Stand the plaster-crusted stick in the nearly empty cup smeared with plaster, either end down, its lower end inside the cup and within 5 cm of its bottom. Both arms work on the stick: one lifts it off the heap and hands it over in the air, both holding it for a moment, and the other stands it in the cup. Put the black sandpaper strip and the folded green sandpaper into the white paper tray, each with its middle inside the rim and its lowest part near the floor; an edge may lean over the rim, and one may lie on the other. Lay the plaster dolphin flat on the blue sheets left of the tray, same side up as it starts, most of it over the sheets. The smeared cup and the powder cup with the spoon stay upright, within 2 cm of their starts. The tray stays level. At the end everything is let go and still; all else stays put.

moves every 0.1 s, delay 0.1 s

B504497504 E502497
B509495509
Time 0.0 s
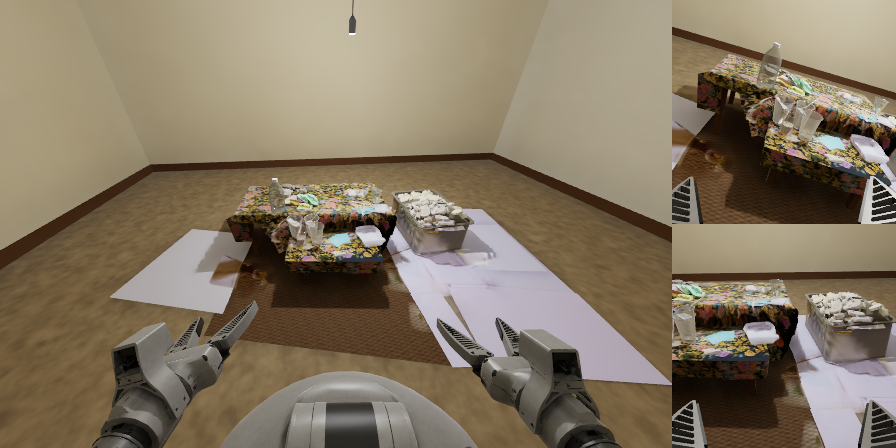C533 R575613324500539592600499501119e557563165 L444608325502533594595470509119e460564163 E500533

B513492511
B516490514
B517488514
B518488515
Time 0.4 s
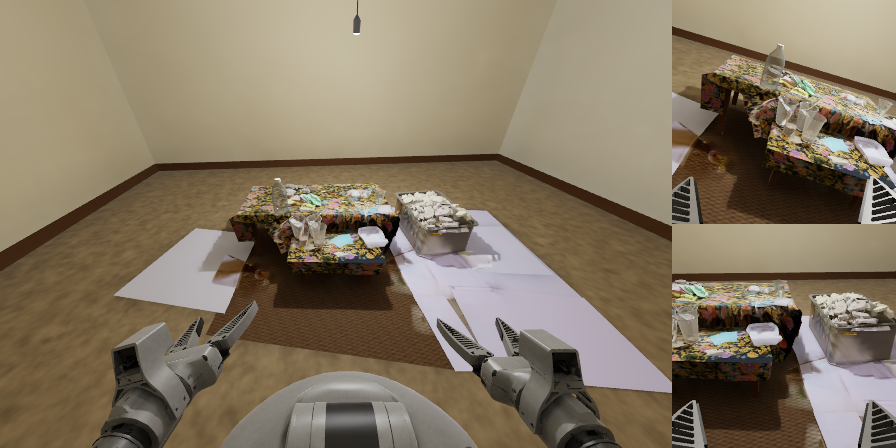C533 R573614331500539592600499500119e553564171 L441609331502533594595470508119e457565169 E500533

B518488515
B518488515
B519487514
B519487514
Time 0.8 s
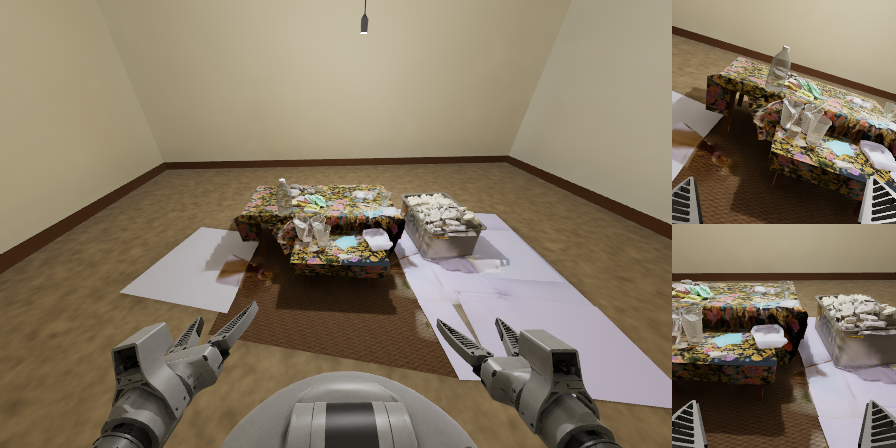C533 R572615326500539592600499501119e553565166 L440610327502533594595470509119e457566165 E500533

B519487514
B518487515
B518487515
B518488515
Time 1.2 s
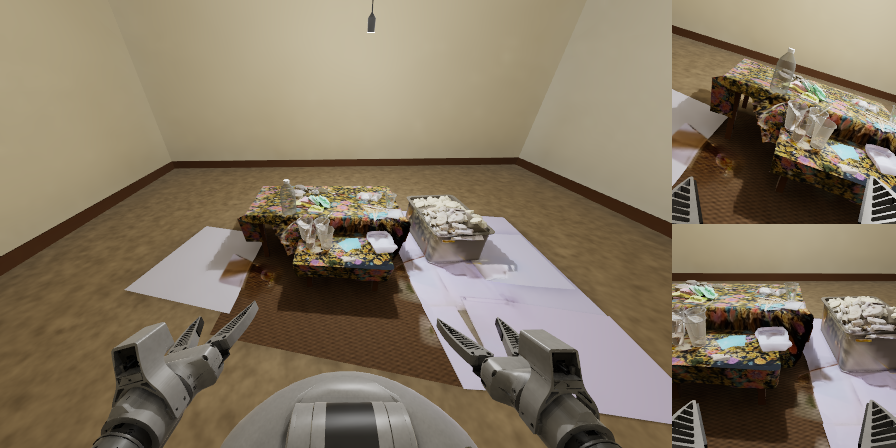C532 R573613330501539592600499499119e552563170 L441608332503533594595470507119e456564170 E500533

B518488514
B518488514
B518487514
B518487515
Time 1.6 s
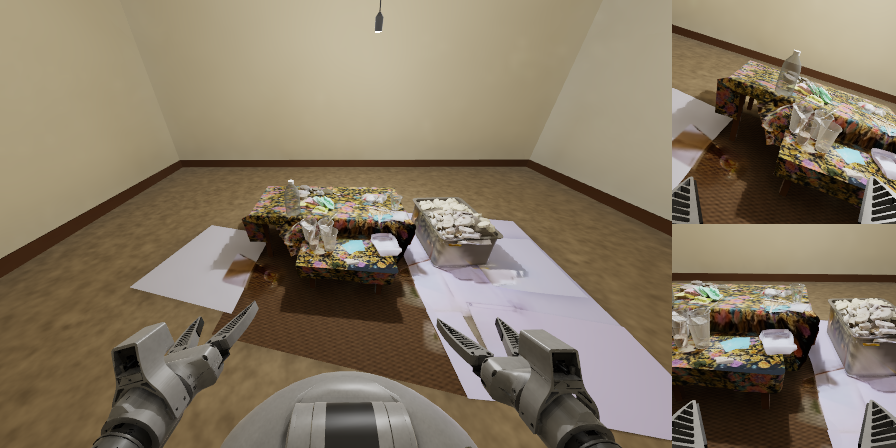C533 R573620332501539592600499500119e552570172 L441615334503533594595470508119e456571172 E500533

B519487515
B519487515
B519487514
B518487514
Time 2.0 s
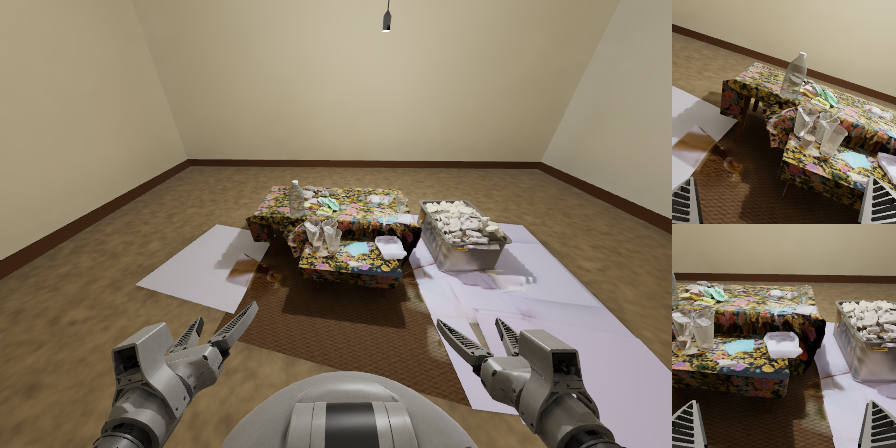C533 R572616327500539592600499501119e553566167 L440611328502533594595470509119e456567166 E500533

B518487514
B518487514
B518487515
B518487515
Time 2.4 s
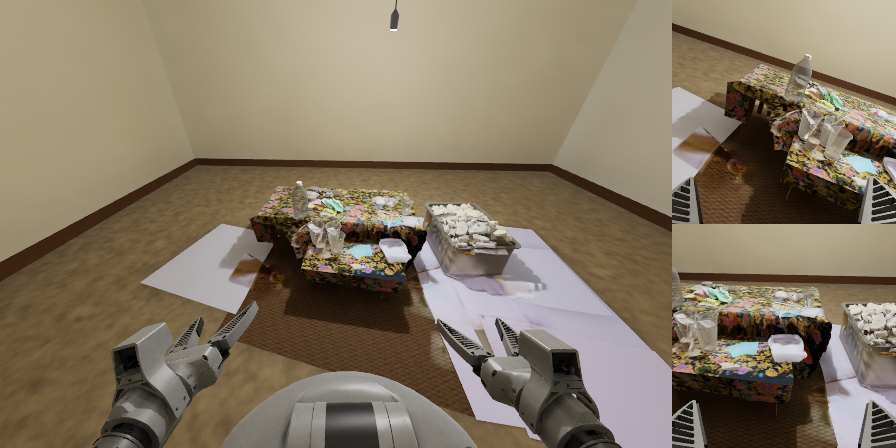C532 R573614327501539592600499499119e551564167 L441609329504533594595470507119e455566167 E500533

B518488515
B518488514
B518488514
B518487514
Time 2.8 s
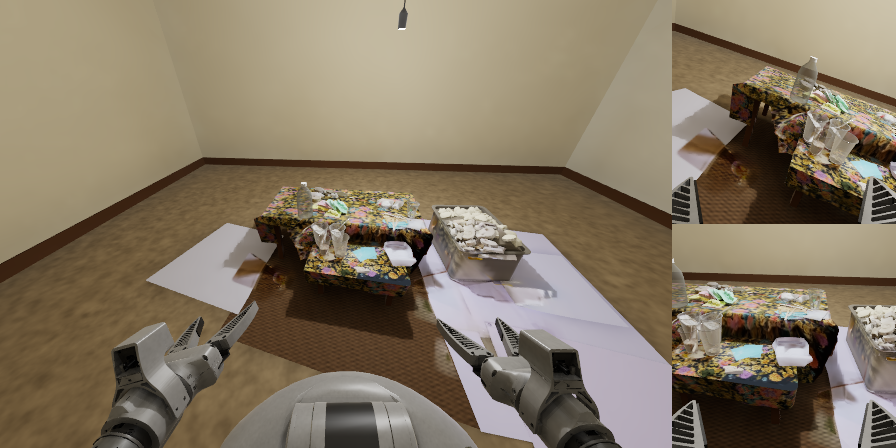C533 R575616331499539592600499501119e556566171 L443611331502533594595470509119e460567169 E500533

B518487515
B518487515
B518487515
B518487514
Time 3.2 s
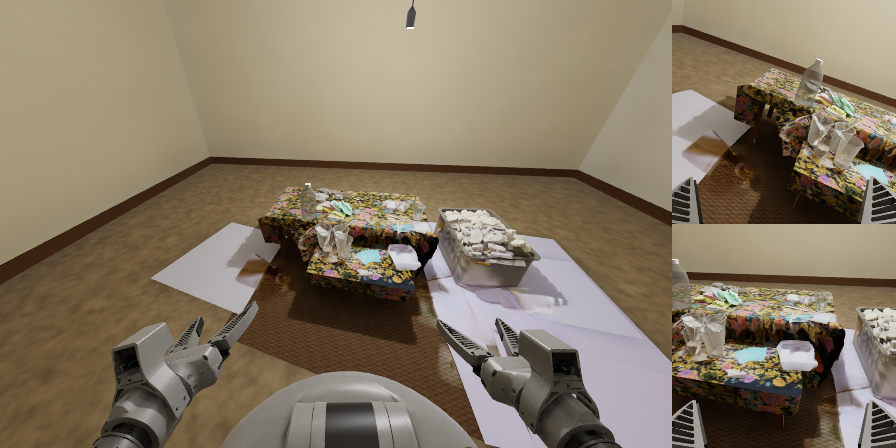C533 R570616327501539592600499500119e550566167 L438611329503533594595470508119e453568166 E500533

B518487514
B518487514
B518487515
B518487515
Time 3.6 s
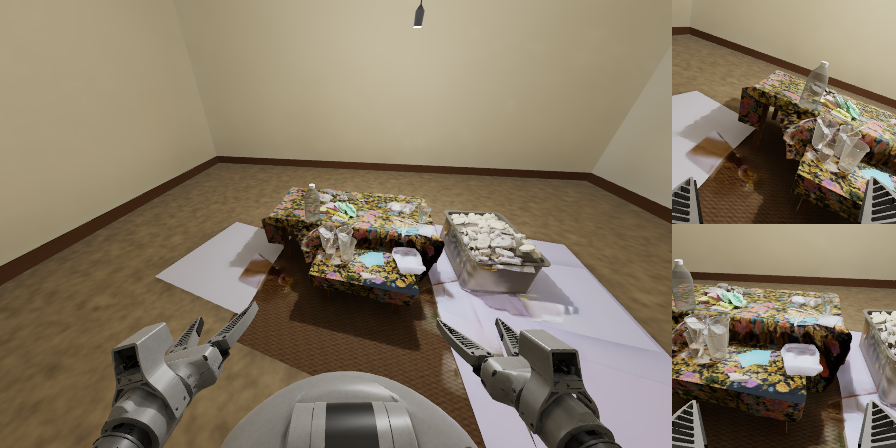C533 R569618328500539592600499500119e549568168 L437613329503533594595470508119e452569167 E500533

B518487515
B518487515
B518487514
B518487514
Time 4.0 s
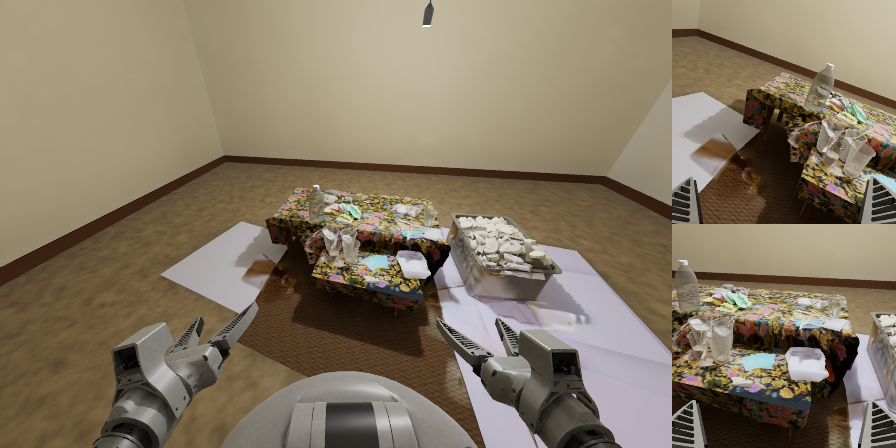C533 R574615325501539592600499499119e552565165 L442610327503533594595470507119e456566165 E500533

B518487514
B518487515
B518487515
B518487515
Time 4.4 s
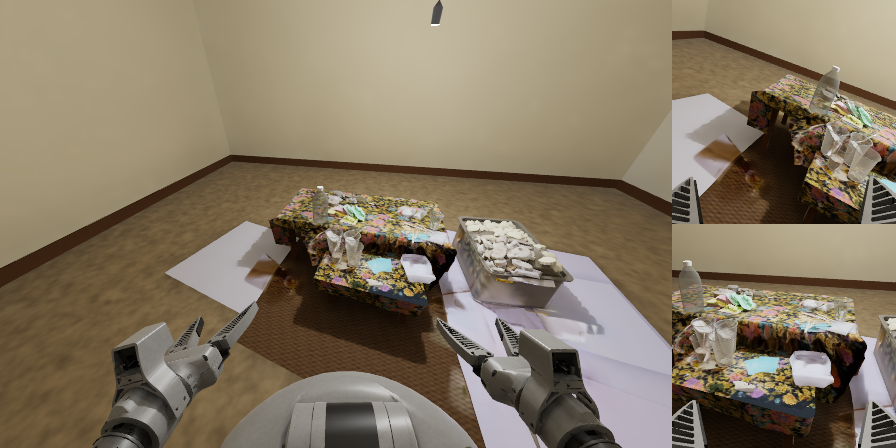C533 R572615328500539592600499500119e552565168 L440610329502533594595470508119e456566167 E500533

B518487514
B518487514
B518487514
B518487515
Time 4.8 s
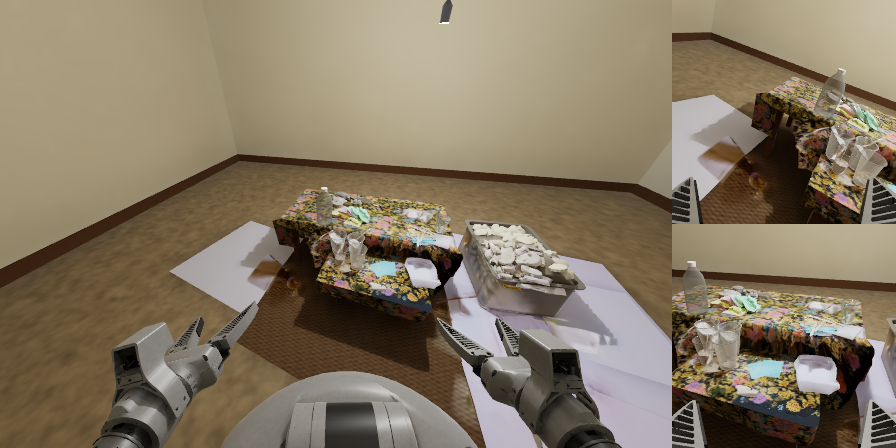C532 R572610330499539592600499501119e554560170 L441606330501533594595470509119e458562168 E500533

B518487515
B518487515
B518487515
B518487514
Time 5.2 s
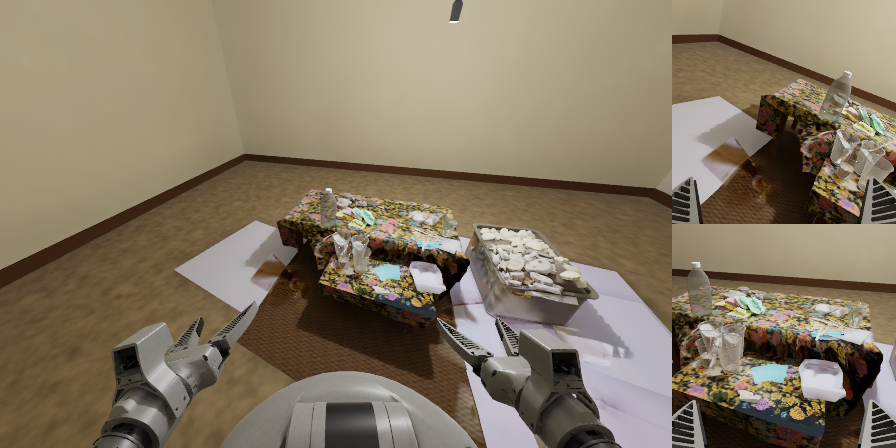C533 R573615330500539592600499501119e554564170 L441610330502533594595470509119e458566168 E500533

B518487514
B518487514
B518487515
B518487515
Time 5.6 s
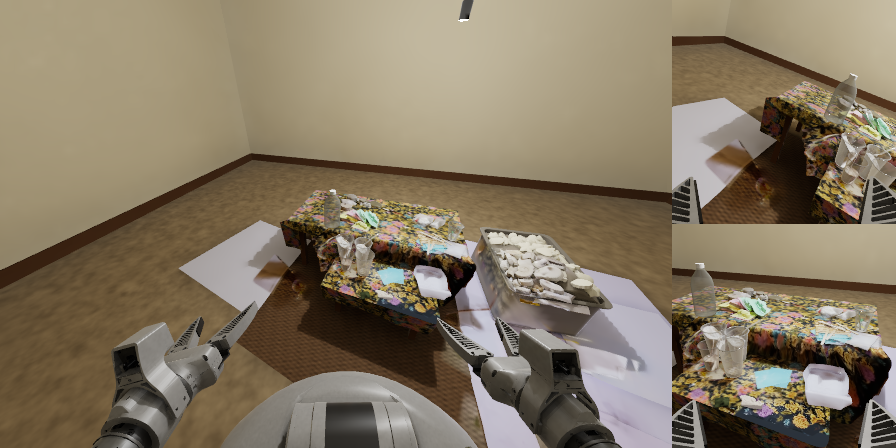C533 R574613329501539592600499499119e553563169 L442608331503533594595470507119e456564169 E500533

B517487515
B517487514
B517487514
B518487514
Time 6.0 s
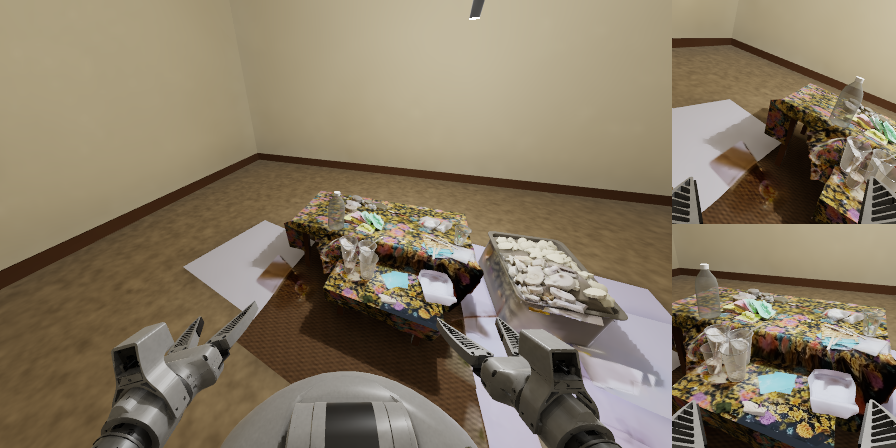C532 R572615332499539592600499501119e554565172 L441610332502533594595470509119e458566170 E500533

B518487515
B518487515
B518487515
B518487514
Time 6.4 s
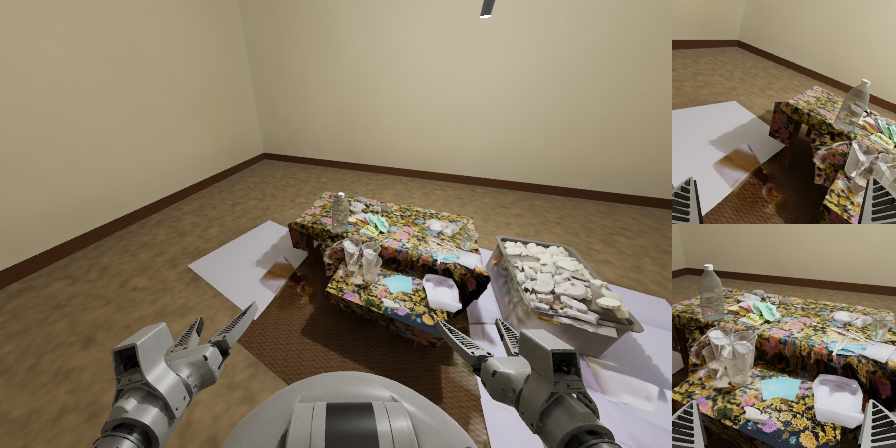C533 R575612324501539592600499499119e553562164 L444607327504533594595470507119e457563165 E500533

B517487514
B517487514
B517487515
B517487515
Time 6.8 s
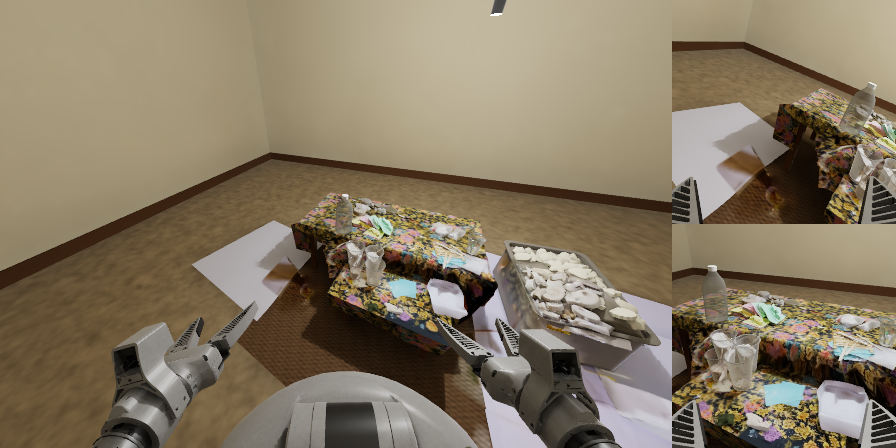C533 R574615329500539592600499500119e554565169 L442610330502533594595470508119e458567168 E500533

B518487515
B518487514
B518487514
B518487514
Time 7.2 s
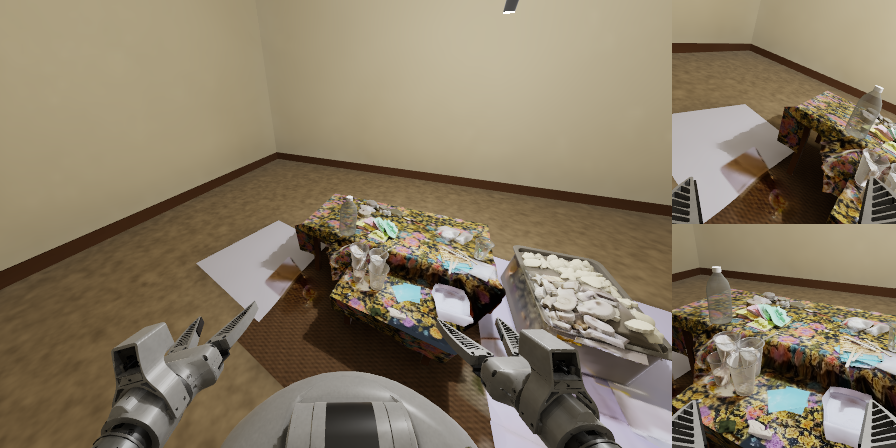C533 R572618326500539592600499500119e552568166 L440613326502533594595470508119e456569164 E500533

B517487515
B517487515
B517487515
B517487514
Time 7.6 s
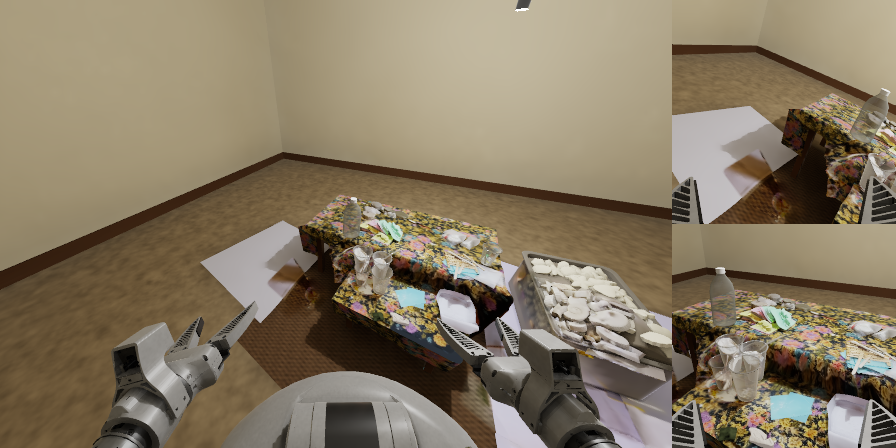C533 R572614329500539592600499500119e553564169 L441609330502533594595470508119e456566168 E500533

B517487514
B517487514
B518487515
B518487515
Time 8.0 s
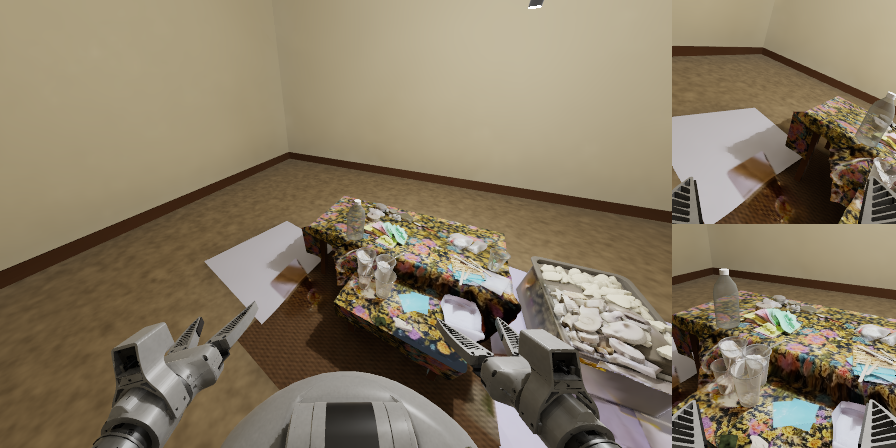C533 R573616328501539592600499500119e553566168 L442611330503533594595470508119e457567168 E500533

B518487515
B518487515
B517487514
B517487514
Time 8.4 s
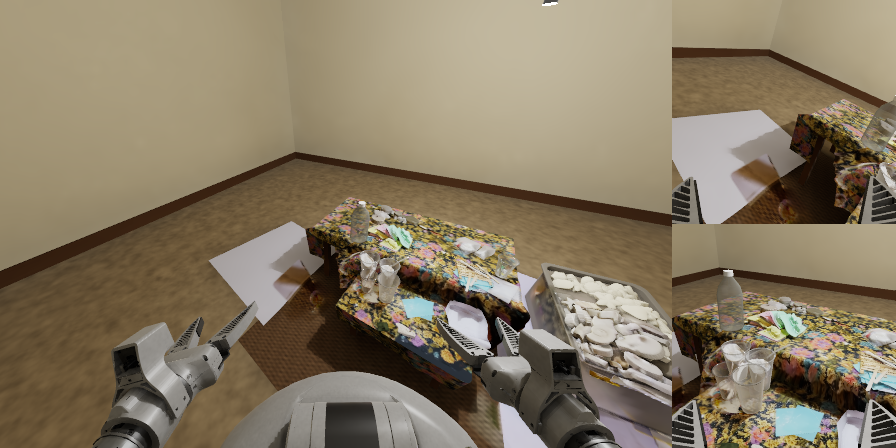C533 R572614328501539592600499499119e551564168 L441610330503533594595470507119e455566168 E500533

B517487514
B517487515
B518487515
B518488515
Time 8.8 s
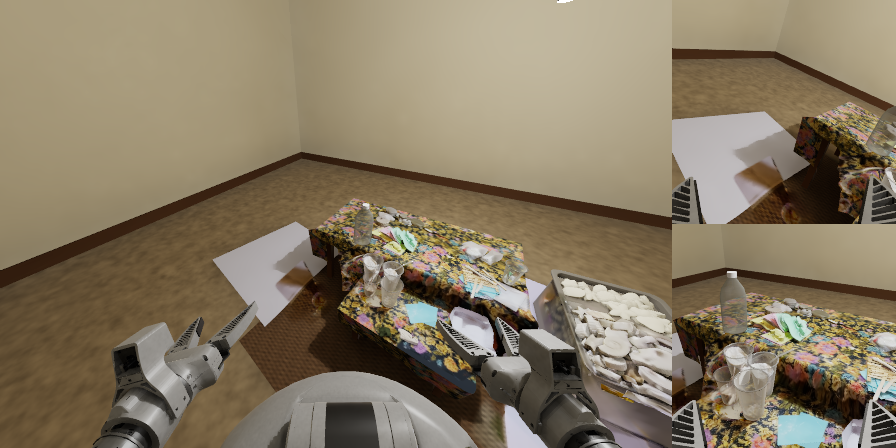C533 R576617327499539592600499501119e558567167 L445612327502533594595470509119e462568165 E500533

B518488515
B518488514
B518488514
B518488514
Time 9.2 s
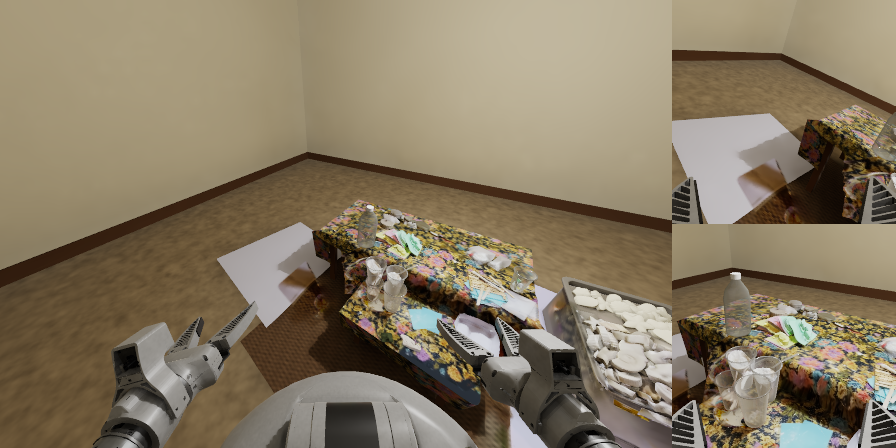C533 R571620332500539592600499500119e551570172 L439615333503533594595470508119e454571171 E500533

B519489515
B519489515
B519489514
B519489514
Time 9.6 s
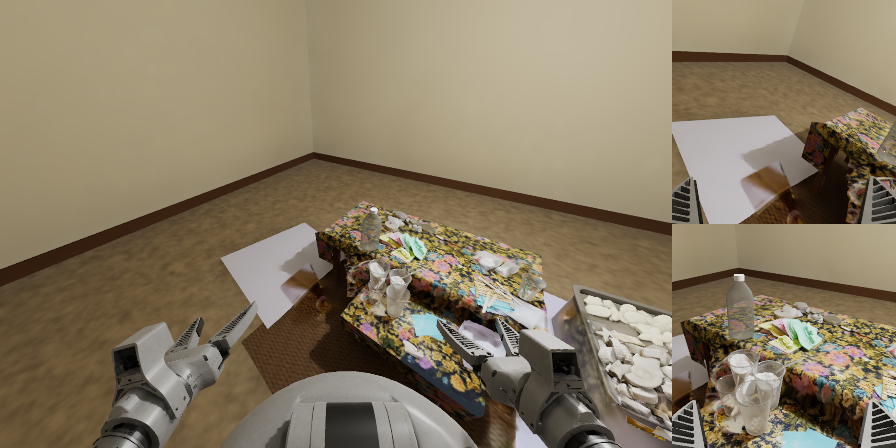C533 R575616328500539592600499500119e554566168 L443611330503533594595470508119e458567168 E500533

B519490514
B519490515
B519490515
B519489515
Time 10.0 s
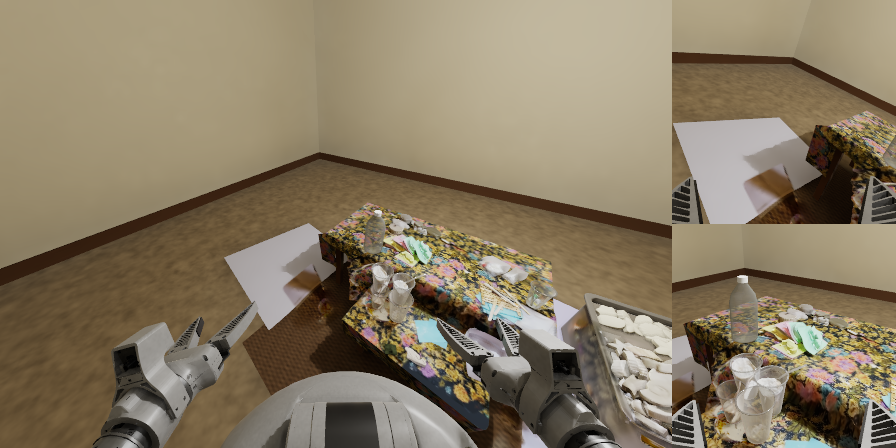C534 R575617328499539592600499501119e557567168 L444612327501533594595470509119e461568166 E500533

B520489514
B520489514
B520489514
B520489515
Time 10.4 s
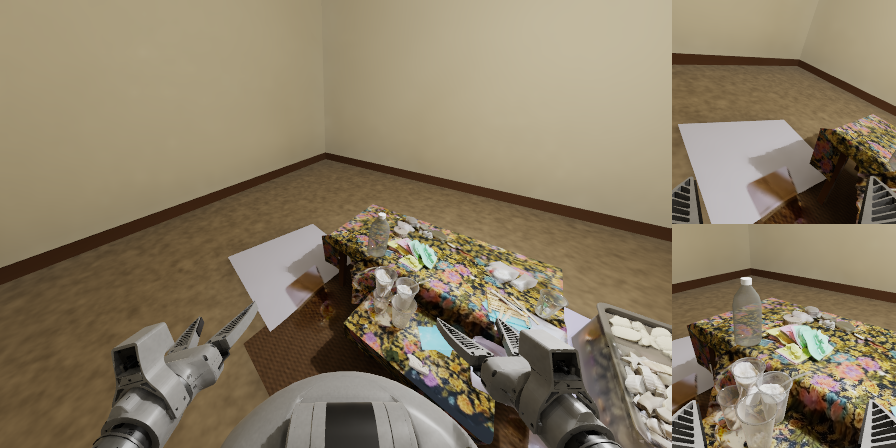C532 R572615327502539592600499498119e549565168 L440610331504533594595470506119e453566169 E500533

B519490515
B519490515
B515492510
B511495506
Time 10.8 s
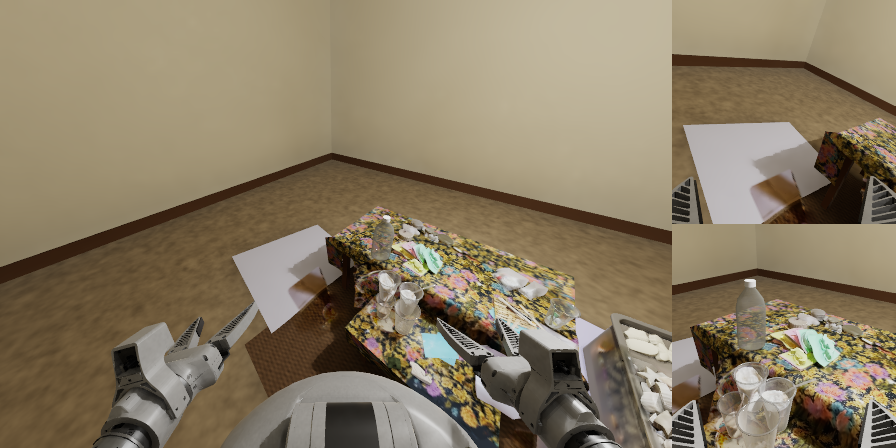C533 R579614329500539592600499501119e559564169 L447609329502533594595470509119e463565167 E500533

B507497503
hold
hold
hold
